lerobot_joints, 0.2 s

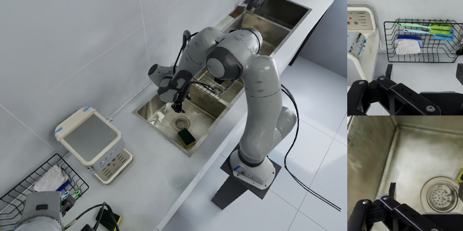R joints -9 30 6 -122 -26 122 6, 433 -397 163, -45 -29 -84, -25 95 -19, 87. L joints 2 -63 9 -160 6 125 7, 349 368 564, 47 2 -88, -1 100 1, 88. Camera 36 207 1236, 33 -40 -85, -77 -64 0
{"right_j1.pos": -9.4, "right_j2.pos": 30.3, "right_j3.pos": 6.4, "right_j4.pos": -122.4, "right_j5.pos": -26.3, "right_j6.pos": 122.0, "right_j7.pos": 5.8, "right_grip.pos": 99, "left_j1.pos": 2.4, "left_j2.pos": -63.3, "left_j3.pos": 8.7, "left_j4.pos": -159.9, "left_j5.pos": 5.7, "left_j6.pos": 125.0, "left_j7.pos": 6.8, "left_grip.pos": 100}

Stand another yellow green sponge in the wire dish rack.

{"right_j1.pos": -12.6, "right_j2.pos": 38.8, "right_j3.pos": 9.4, "right_j4.pos": -113.8, "right_j5.pos": -11.6, "right_j6.pos": 118.4, "right_j7.pos": 6.9, "right_grip.pos": 100, "left_j1.pos": 2.4, "left_j2.pos": -63.3, "left_j3.pos": 8.7, "left_j4.pos": -159.9, "left_j5.pos": 5.7, "left_j6.pos": 125.0, "left_j7.pos": 6.8, "left_grip.pos": 100}
